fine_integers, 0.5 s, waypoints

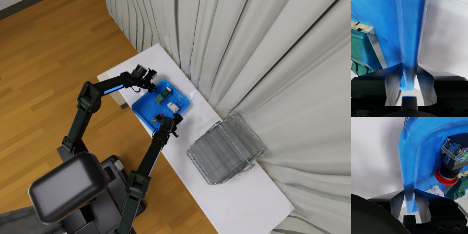R 523 103 65, 50 37 -78, -12 92 36, 20. L 565 347 61, 51 -23 -83, -16 92 -36, 20. Camera 376 -146 1142, 17 23 -96, 81 -58 1
52257,10347,6486,-268,25439,5226,1954,56528,34726,6111,-3448,25797,-4197,2030

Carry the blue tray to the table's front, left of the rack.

52533,10461,7354,-333,25183,5210,0,56997,34574,6986,-3361,25535,-4220,0
